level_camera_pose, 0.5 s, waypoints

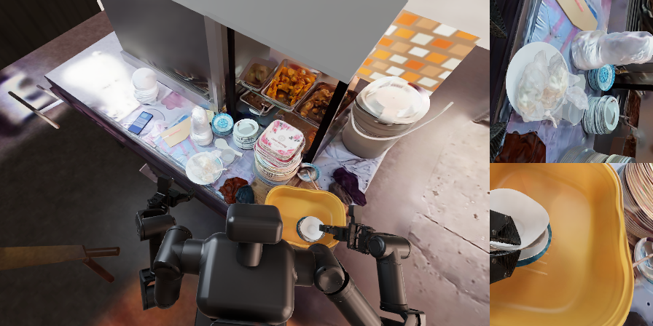R 376 1196 323, -40 81 42, 91 41 7, 4. L -261 1131 515, 32 57 76, 93 -2 -38, 95. Camera 1275, 2 88 48, 100 -2 0
R594799331460581542591541507004 L435783379532557576593498462095

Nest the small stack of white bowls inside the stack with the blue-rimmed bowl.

R593798331460581543591541507024
